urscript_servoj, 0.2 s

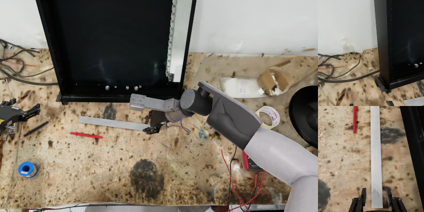R joints 60 41 -81 -87 29 36 44, 439 -53 54, 8 47 -88, 99 -15 0, 39. L joints 8 20 -21 -116 1 54 -42, 464 330 152, 77 -21 -60, -26 -97 0, 70. Camera 137 -17 860, 42 -9 -90, -3 -100 9
servoj([1.0454, 0.7091, -1.4140, -1.5116, 0.5114, 0.6351, 0.7690]) # right
rq_move(112) # right
servoj([0.1473, 0.3476, -0.3583, -2.0211, 0.0241, 0.9458, -0.7254]) # left
rq_move(0) # left

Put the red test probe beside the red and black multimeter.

servoj([1.0449, 0.5533, -1.4102, -1.5046, 0.5256, 0.7710, 0.6960]) # right
rq_move(134) # right
